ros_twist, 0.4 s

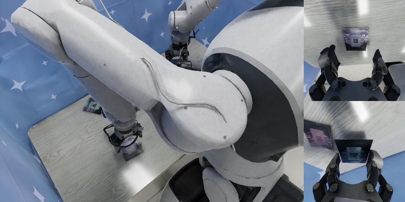R 433 -158 62, 1 1 -100, 59 81 1, 75. L 240 263 61, 1 1 -100, -15 -99 -1, 92. Camera -101 425 833, 45 -37 -81, -63 -78 0

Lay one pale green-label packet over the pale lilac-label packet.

right_twist: {linear: {x: -0.120, y: 0.058, z: 0.007}, angular: {x: 0.05, y: 0.05, z: -1.28}}
right_gripper: {position: 0.060}
left_twist: {linear: {x: 0.000, y: 0.000, z: 0.000}, angular: {x: 0.00, y: 0.00, z: 0.00}}
left_gripper: {position: 0.092}
